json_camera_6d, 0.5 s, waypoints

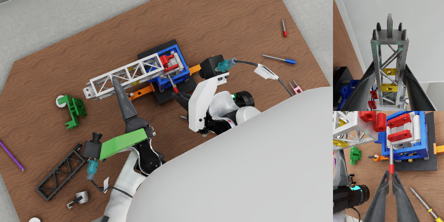R 24 -30 715, -61 -35 71, 79 -26 55, 5. L -88 -39 686, -40 -90 14, 6 -18 -98, 32. Camera 817, 0 -17 -99
{"right": {"position": [0.024, -0.030, 0.715], "rotation": [0.000, -0.900, -0.436, 0.794, -0.265, 0.547], "gripper": 0.005}, "left": {"position": [-0.088, -0.039, 0.686], "rotation": [-0.913, 0.387, -0.128, 0.060, -0.183, -0.981], "gripper": 0.032}}

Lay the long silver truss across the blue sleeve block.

{"right": {"position": [0.024, -0.030, 0.715], "rotation": [0.000, -0.900, -0.436, 0.794, -0.265, 0.547], "gripper": 0.000}, "left": {"position": [-0.088, -0.041, 0.691], "rotation": [-0.914, 0.387, -0.124, 0.056, -0.181, -0.982], "gripper": 0.000}}
